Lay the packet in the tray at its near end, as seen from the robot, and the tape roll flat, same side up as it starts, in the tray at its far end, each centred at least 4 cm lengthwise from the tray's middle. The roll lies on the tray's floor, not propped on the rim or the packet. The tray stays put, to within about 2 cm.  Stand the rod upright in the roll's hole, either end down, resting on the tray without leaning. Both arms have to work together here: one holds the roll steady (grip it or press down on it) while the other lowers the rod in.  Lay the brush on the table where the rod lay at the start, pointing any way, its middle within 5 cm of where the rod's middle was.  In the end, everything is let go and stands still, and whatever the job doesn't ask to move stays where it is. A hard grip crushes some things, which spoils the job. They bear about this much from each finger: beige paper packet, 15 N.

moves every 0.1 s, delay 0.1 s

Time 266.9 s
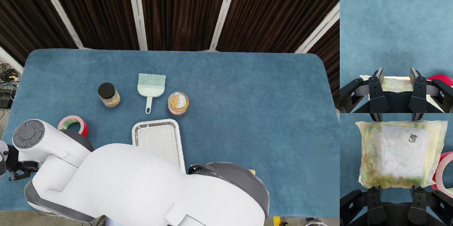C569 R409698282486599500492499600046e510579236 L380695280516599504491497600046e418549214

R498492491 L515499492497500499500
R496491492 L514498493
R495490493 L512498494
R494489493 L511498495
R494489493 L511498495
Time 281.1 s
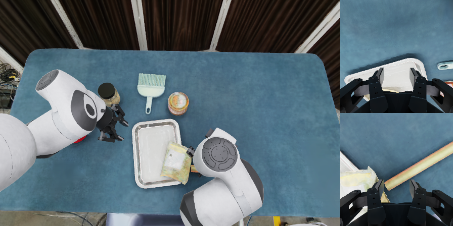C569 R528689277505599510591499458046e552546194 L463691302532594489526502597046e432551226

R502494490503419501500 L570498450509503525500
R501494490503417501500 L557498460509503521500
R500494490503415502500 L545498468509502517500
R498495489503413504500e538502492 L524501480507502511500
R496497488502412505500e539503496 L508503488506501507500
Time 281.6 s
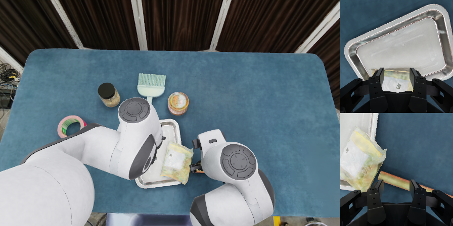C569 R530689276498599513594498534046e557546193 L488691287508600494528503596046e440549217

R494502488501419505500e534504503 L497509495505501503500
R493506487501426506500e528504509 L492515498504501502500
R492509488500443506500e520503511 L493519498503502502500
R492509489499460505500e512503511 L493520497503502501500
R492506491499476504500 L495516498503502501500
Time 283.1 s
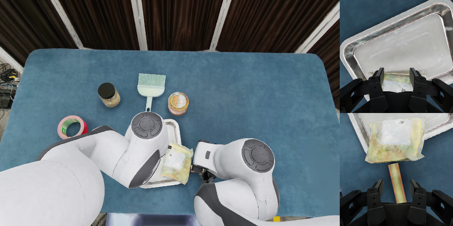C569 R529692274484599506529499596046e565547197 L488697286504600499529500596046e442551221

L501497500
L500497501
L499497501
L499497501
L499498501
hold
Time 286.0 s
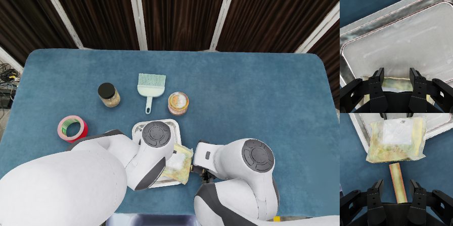C569 R529692273484599505529500596046e565547198 L491707285501600501527499596046e450555228

L512511508e517509509
L514511508498499500500e519510508
L516511508
L518511507
L517511507
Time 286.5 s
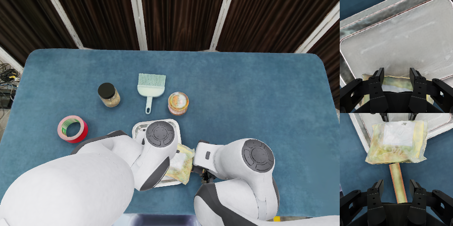C569 R529692273484599505529500596046e565547198 L494707285501600501527499596046e452555228

L514511507
L512511507
L510511506e518509506
L509511505497499501500e519509505
L506511505
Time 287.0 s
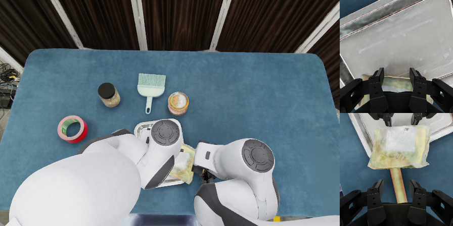C569 R529692273484599505529500596046e565547198 L496707286501600501526499597046e454556228

L504510505
L500510506
L498510507
L498508504498501499500
L499505501
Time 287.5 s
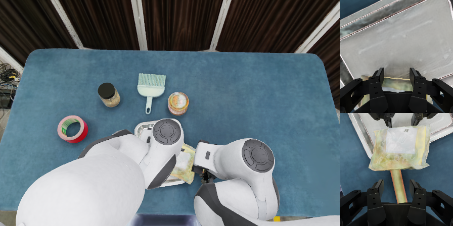C569 R529692273484599505529500596046e565547198 L496707287501600501526499596046e455556227

L500505500e507503501
L500505500e507503501
L500505500
L500505500
L500506500
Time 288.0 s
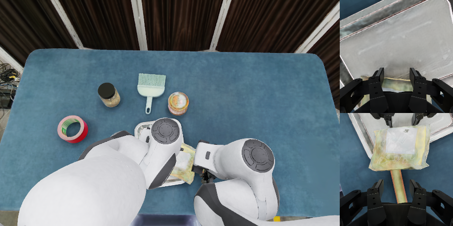C569 R529692273484599505529500596046e565547198 L496707287501600500526499596046e456556227

L499506500
L499505501
L500505501
L501504502
L502502502
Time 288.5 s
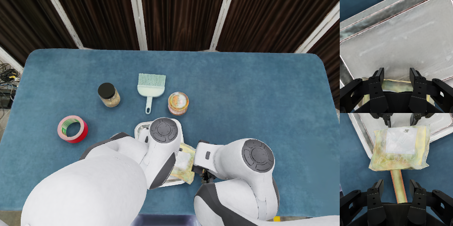C569 R529692273484599505529500596046e565547198 L495708286501600499527501596046e456557227

L503500503
L503499503
L502499503
hold
hold
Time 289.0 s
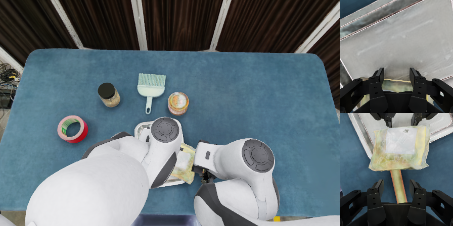C569 R529692273484599505529500596046e565547198 L496708287502600499527500596046e457557227

hold
hold
hold
R499499501500500501500 L499499499500500498482
R499500501500500502500 L499497499500500497482
R498501503501499504500 L497494498500501494485
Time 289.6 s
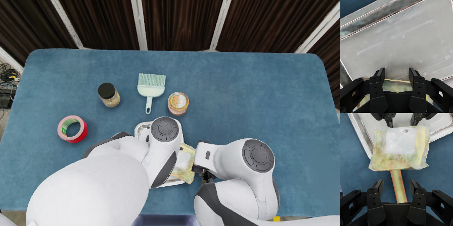C569 R529692273483598505530500595046e566547198 L496708287502600499527501596029e457557228

R497503504502498506500 L495491497500501492500
R498509504502497505500 L493491496500501491500
R500515502501497503500 L490490495501501492500
R501518503501497500500 L490491495501501494500
R502520505501497497500 L491491494502501496500
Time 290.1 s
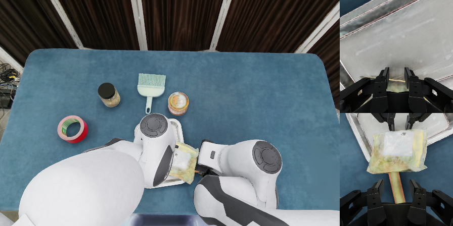C569 R528694274475597507530501595046e566548202 L496708287511599496528501596028e455557229

R504520508502498495500 L493493494
R505519512503497494500 L494495494
R505515514503497493500 L495498494502500500500
R504510516503497494500 L494500494
R503504515503497495500 L494502493
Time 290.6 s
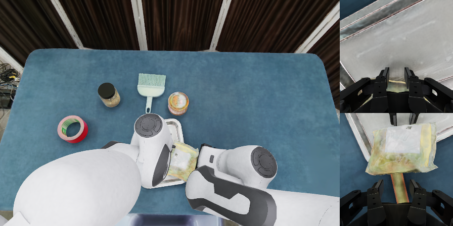C569 R527702273475597507530501595046e563549210 L495708287512599496528501596028e454557229

R502500514503498496500 L494503493
R503499508501498498500 L494504493
R503500503500499498500 L494504493
R502499503 L496503495
R502499503 L499502497
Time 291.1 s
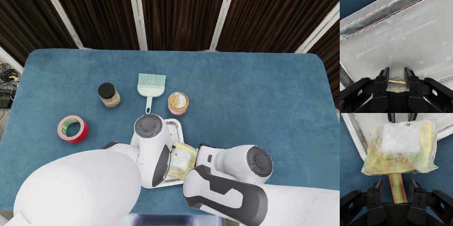C569 R528703274476597507530501595046e562550213 L495708287512599496528500596028e454557229

R501499503 L499502497
R501499503 L499502497
R501499503 L499502497
R501499503 L499502497
R501499503 L498502497
R502498504 L497502497
R502498504 L496502497
R503498504 L496502497
R502499503 L496502497
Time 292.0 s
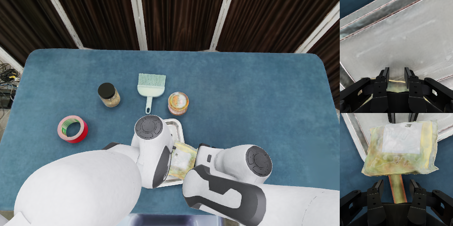C569 R528703274477597507529500596046e561550213 L496708287513599497529499596028e454557229

R501499502 L496502497
L496502497
L496502497
L496502497
L496502497
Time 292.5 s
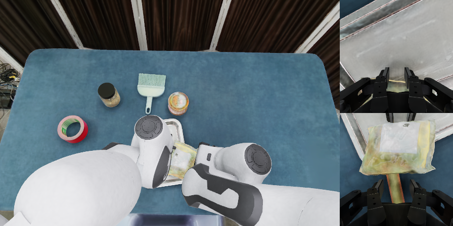C569 R528703275478597507528500596046e560550212 L496708287513599497529499596028e454557229

L496502497
Re518502503 L496502497
Re531505504 L496502497
R500501498e542507505 L496502497
R498502496499503504500e549510507 L496502497
R493501496500502506500 L496502497
R489500498500502508500 L496502497
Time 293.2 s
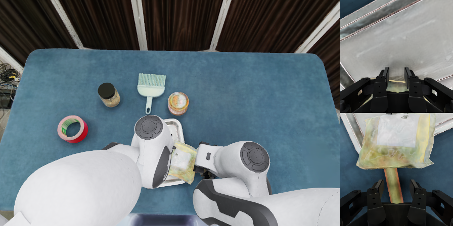C569 R531703275482598506528499596046e565551212 L496708287513599497529499596028e454557229

R488499499501501506500 L496502497
R492499499 L496502497
R497499499 L496502497
L496502497
R504500500501498497500 L496502497
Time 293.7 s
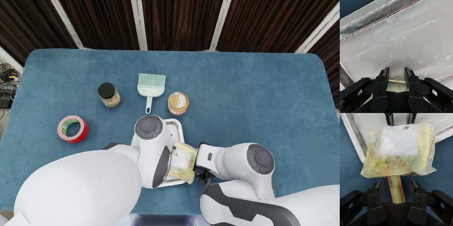C569 R527703275475597507530501595046e574553214 L496708287513599497529499596028e454557229

R505500500501498497500 L496502497
R505500500500499497500 L496502497
R505501500 L496502497
R504501500 L496502497
R504501500 L496502497
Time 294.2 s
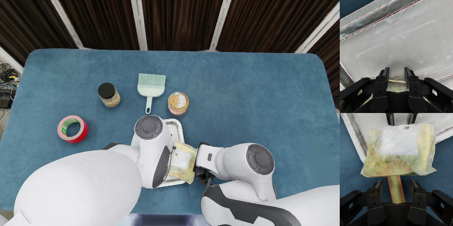C569 R527702275475597507529501596046e574553214 L496708287513599497529499596028e454557229

R504501500 L496502497
R504501500 L496502497
R503501500 L496502497
L496502497
L496502497
L496502497
L496502497
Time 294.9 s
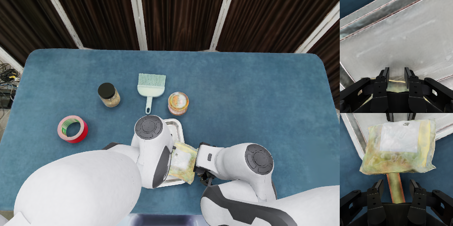C569 R528703274478597507529500596046e572552214 L496708287513599497529499596028e454557229

L496502497
L496502497
L496502497
L496502497
R500499502500500500500 L496502497
R500499504500501497500 L496502497
R500499506500501495500 L496502497
R498498509499502494500 L496502497
R497497512499502493500 L496502497
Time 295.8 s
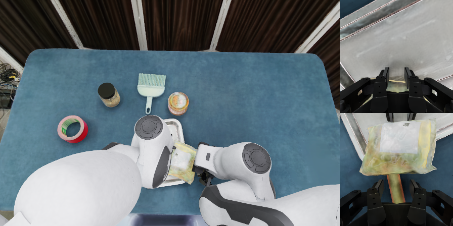C569 R528703275480598506529500596046e569552214 L496708287513599497529499596028e454557229

R495496511500502494500 L496502497
R492497509500502495500 L497502497
R491498506500501497500 L497502497
R490499504 L498502497
R490499504 L499502497
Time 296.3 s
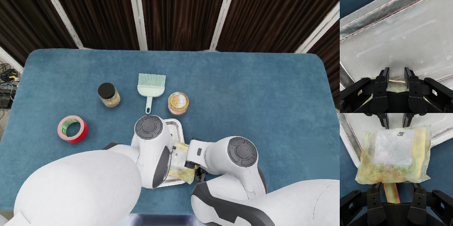C569 R524702278485599506530499595046e563551215 L496708287513599497529499596028e454557229

R490500504 L499502497
R491500503 L499502497
R491500503 L499502497
R491499502 L499502497
R492499502 L499502497
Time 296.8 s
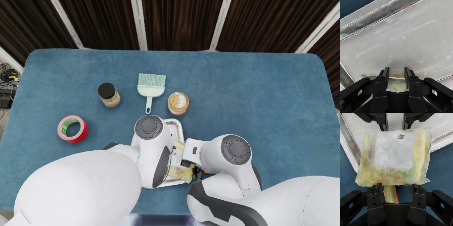C569 R522702279486599506530499595046e561551216 L496708287513599497529499596028e454557229

R491500498500499502500 L499502497
R490502494499498503500 L499502497
R490502494499498503500 L499502497
R490502494499498503500 L499502497
R490502494499498503500 L499502497
R490502494499498503500 L499502497
R490502494499498503500 L499502497
R490502495500498503500 L499502497
R491501495500499503500 L499502497
R491501495500499503500 L499502497
R491501496500499503500 L499502497
R492501496500499503500 L500502497
R492501496500499503500 L500502497
R492501496500499503500 L500502497
R492501496500499503500 L500502497
R492501496500499503500 L500502497
R492501496500499503500 L500502497
R492501496500499503500 L500502497
R492501496500499503500 L500502497
R491501497500499503500 L500502497
R491501497500499503500 L501502497
R489501499500499503500 L503502497
R488501500500499503500 L505502497
R487501501500499503500 L505501497
R487501502500499503500 L506499497
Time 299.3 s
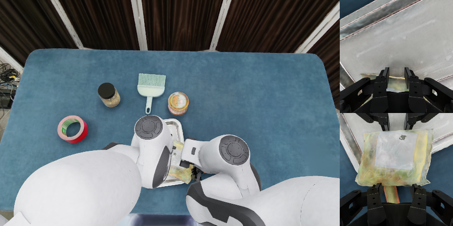C569 R522703278486599505530499596046e561551216 L496708287513599497529499596028e454557229

R487501502500499503500 L506494497
R487500502500499503500 L506489497499500500500
R487500502500499503500 L505484497499500498500
R486500502500499503500 L504479496499500497500
R487500502500499503500 L504475496498500496500
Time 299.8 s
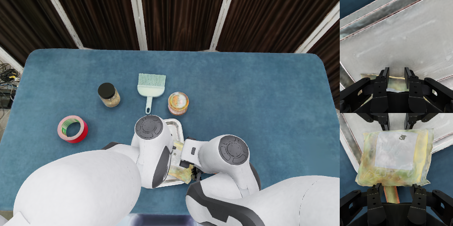C569 R522703278487599505529499596046e560551216 L495708287512599496528500596028e453556229

R488500502500500503500 L506471496498500494500
R491499503500501503500 L508469497499500493500
R493498504500501503500 L511468498499501493500
R495495504500501503500 L511469498500501494500
R497493504500502503500 L512471498500501495500
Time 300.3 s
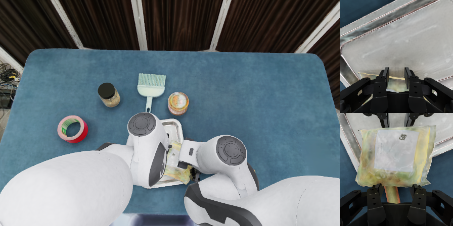C569 R520702278486599505528499596046e560551216 L493705286515599494528501596028e451555227

R498490503500501502500 L512472497500500496500
R499490502 L512473496500500496500
R500490501 L512475495500501497500
R500491500 L512476495499501497500
R500494500 L512478494
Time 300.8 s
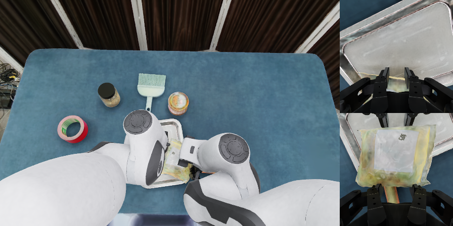C569 R520699279485599505529500596046e562550213 L493702287517599495527500596028e449553225

R500496499 L512480494
R499499499 L514483495
R497500498500500501500 L516486496
R497500498e503501501 L516486496
R497500498 L516486496
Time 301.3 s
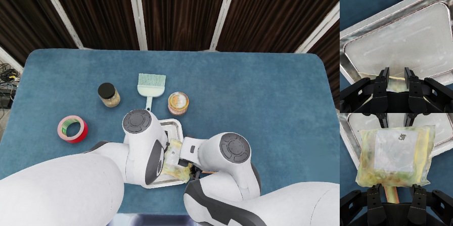C569 R520699279484599505529499596046e562550212 L493701287517598495527500596028e448553225

R497500498 L516486496
R497500498 L516486496
R497500498 L516486496
R497500498 L516486496
R497500498 L516486496
R497500498 L516486496
R497500498 L516486496
R497500498 L516486496
R497500498 L516486496
R497500498 L516486496
R497500498 L516486496
R500500500 L500500500500500500500
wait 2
L502498501
R502500501 L502496501
R503500501 L503495502
R503500501 L503495502
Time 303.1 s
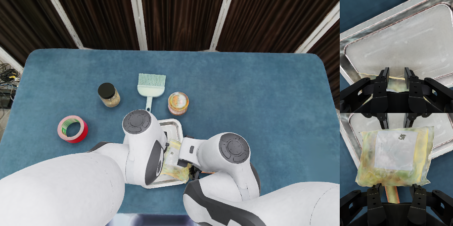C569 R519698278484599505528500596046e562550212 L492702287516599495527501596028e449553225

R503500501 L504496501e499499497
R503500501 L505497499e500499498
R503500500 L505497498e500499498
R502500500 L505498498e500499498
L504498498
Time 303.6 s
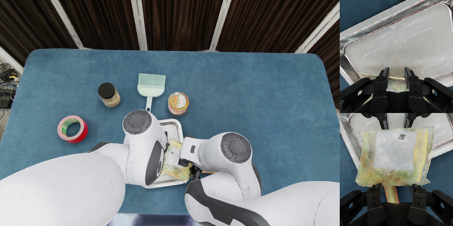C569 R520698279483598505529500596046e564550213 L492702287516599495527500596028e449553225

L504498498
L503498498
L503498498
L503498498
L503498498
L503498498
L502498499
L502498499
L502498499
L502498499
L502498499
L501498499
L501499499
L501499498
L501499498
L501499498
L501499498
L501499498
R498500501e495499500 L501499498
R497500501e497500501 L501499498
R496500501e498500502 L501499498
R496500501e498500502 L501499498
R496500501 L501499498
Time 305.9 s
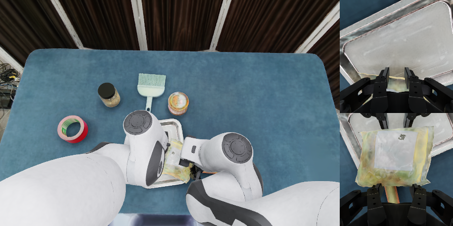C569 R520699279483598505529500596046e564550213 L493702287517598495527500596028e449553225

R496500501 L501499498
R496500501 L501499498
R496500501 L501499498
R496500501 L501499498
R496500501 L501499498
R496500501 L501499498
R496500501 L501499498
R496500501 L501499498
R496500501 L501499498
R496500501 L501499498
R496500501 L501499498
R496500501 L501499498
R496500502 L502499498
R495500502 L502499498
R494500503 L504499497
R492500504 L507498497500501500500
R491499504 L507494497
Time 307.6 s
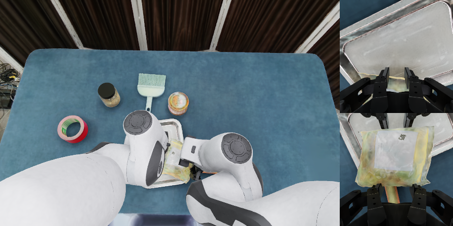C569 R520699278484599505529500596046e564550213 L493702287517598495527500596028e449553225

R490498505 L508490497501503500500
R489497505501503500500 L506485502501506499500
R488496505501506500500 L505480506501510499500
R486496504502511499500 L502480510500513498500
R485497503502514498500 L499482514498516497500
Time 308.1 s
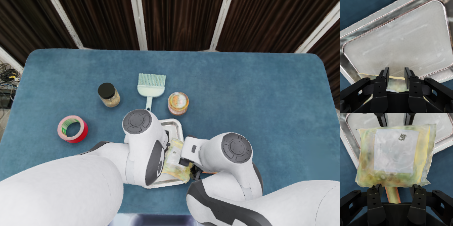C569 R520699278484599505535501594046e563550213 L493699288518598496533498595028e447552224

R482497503503517498500 L498489516497518497500
R482496503504518498500 L498496516496519497500
R482496504504519498500 L498504516496520498500
R483495504504519498500 L498509515496521499500
R482495506504519498500 L498514515496522500500
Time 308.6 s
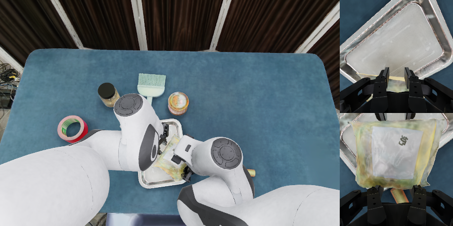C569 R515699277486599507556502583046e557550212 L491694292521597490553497585028e445552224

R481493508505518499500 L497517516496522501500
R479492511505518500500 L496518516496522502500
R477490514506517500500 L495517516497521502500
R476489516506517500500 L495516516497521503500
R475487519506517501500 L495515515497521503500
